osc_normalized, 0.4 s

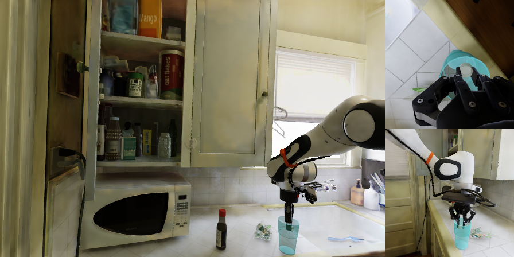R 538 -310 115, -4 -2 -100, -44 90 0, 26. Camera 89 516 529, 84 -55 0, -54 -84 5

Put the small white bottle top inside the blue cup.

[-0.002, 0.001, -0.003, -0.001, 0.011, -0.005, 0.06]
